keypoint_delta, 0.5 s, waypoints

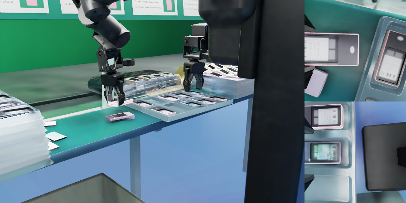R 185 295 1317, 0 100 0, -78 0 -63, 65. L -156 326 1217, 7 99 8, 81 -1 -59, 53. Camera 384, 0 26 97, 100 0 0

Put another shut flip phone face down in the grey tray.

R500497502503499504496500498 L576501556490499526499499480
